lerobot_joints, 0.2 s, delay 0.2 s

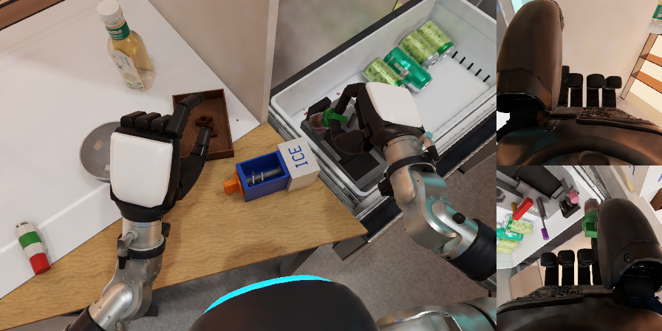R joints -3 -72 1 -40 5 51 -4, 362 -224 91, 60 58 -55, 80 -41 44, 10, tips -62 87 181, -67 116 186, -56 85 122, -74 95 117, -93 101 109. L joints -19 55 -35 -34 39 22 37, 346 22 206, 67 -73 -11, -17 -1 -99, 58, tips -25 -56 200, -27 -135 206, -29 -83 134, -49 -88 131, -70 -93 128. Camera 72 19 630, 40 -10 -91, -25 -97 0
{"right_j1.pos": -2.7, "right_j2.pos": -72.2, "right_j3.pos": 1.5, "right_j4.pos": -39.5, "right_j5.pos": 4.8, "right_j6.pos": 50.9, "right_j7.pos": -4.3, "right_grip.pos": 11, "right_thumb_x.pos": -62.0, "right_thumb_y.pos": 87.2, "right_thumb_z.pos": 181.2, "right_index_x.pos": -67.5, "right_index_y.pos": 115.6, "right_index_z.pos": 185.6, "right_middle_x.pos": -55.9, "right_middle_y.pos": 85.2, "right_middle_z.pos": 122.0, "right_ring_x.pos": -74.3, "right_ring_y.pos": 94.9, "right_ring_z.pos": 116.7, "right_little_x.pos": -92.5, "right_little_y.pos": 101.3, "right_little_z.pos": 108.6, "left_j1.pos": -19.0, "left_j2.pos": 54.9, "left_j3.pos": -35.3, "left_j4.pos": -34.1, "left_j5.pos": 38.9, "left_j6.pos": 21.7, "left_j7.pos": 37.2, "left_grip.pos": 60, "left_thumb_x.pos": -25.3, "left_thumb_y.pos": -56.5, "left_thumb_z.pos": 199.7, "left_index_x.pos": -26.5, "left_index_y.pos": -135.0, "left_index_z.pos": 206.0, "left_middle_x.pos": -29.1, "left_middle_y.pos": -83.1, "left_middle_z.pos": 134.3, "left_ring_x.pos": -49.1, "left_ring_y.pos": -87.5, "left_ring_z.pos": 130.6, "left_little_x.pos": -69.9, "left_little_y.pos": -92.8, "left_little_z.pos": 128.1}

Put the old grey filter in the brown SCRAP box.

{"right_j1.pos": 22.5, "right_j2.pos": -61.8, "right_j3.pos": -2.0, "right_j4.pos": -41.6, "right_j5.pos": -21.9, "right_j6.pos": 9.5, "right_j7.pos": -33.9, "right_grip.pos": 0, "right_thumb_x.pos": -62.0, "right_thumb_y.pos": 87.2, "right_thumb_z.pos": 181.2, "right_index_x.pos": -67.4, "right_index_y.pos": 115.4, "right_index_z.pos": 185.5, "right_middle_x.pos": -55.9, "right_middle_y.pos": 85.2, "right_middle_z.pos": 121.9, "right_ring_x.pos": -74.3, "right_ring_y.pos": 94.9, "right_ring_z.pos": 116.7, "right_little_x.pos": -92.5, "right_little_y.pos": 101.3, "right_little_z.pos": 108.6, "left_j1.pos": -19.1, "left_j2.pos": 52.3, "left_j3.pos": -38.7, "left_j4.pos": -31.4, "left_j5.pos": 44.7, "left_j6.pos": 19.6, "left_j7.pos": 43.4, "left_grip.pos": 59, "left_thumb_x.pos": -25.3, "left_thumb_y.pos": -57.2, "left_thumb_z.pos": 199.6, "left_index_x.pos": -26.5, "left_index_y.pos": -134.4, "left_index_z.pos": 205.8, "left_middle_x.pos": -29.1, "left_middle_y.pos": -83.1, "left_middle_z.pos": 134.3, "left_ring_x.pos": -49.1, "left_ring_y.pos": -87.5, "left_ring_z.pos": 130.6, "left_little_x.pos": -69.9, "left_little_y.pos": -92.8, "left_little_z.pos": 128.1}
